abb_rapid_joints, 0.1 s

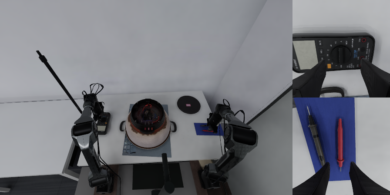R joints -18 101 -61 0 56 80, 292 -393 61, 0 0 -100, -99 17 0, 30. L joints 12 115 -92 -2 69 -75, 404 383 90, 5 1 -100, 100 -6 5, 54. Camera -122 44 891, 65 0 -76, -3 -100 -2
T_ROB_R: MoveAbsJ [-18.5,100.5,-61.1,-0.2,55.5,80.4], vmax, fine, tool0;
T_ROB_R: g_MoveTo 30.0;
T_ROB_L: MoveAbsJ [12.0,115.4,-92.4,-1.5,68.6,-74.9], vmax, fine, tool0;
T_ROB_L: g_MoveTo 53.9;

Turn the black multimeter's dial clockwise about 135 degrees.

T_ROB_L: MoveAbsJ [11.7,117.4,-91.5,-1.3,67.2,-75.2], vmax, fine, tool0;
T_ROB_L: g_MoveTo 54.3;
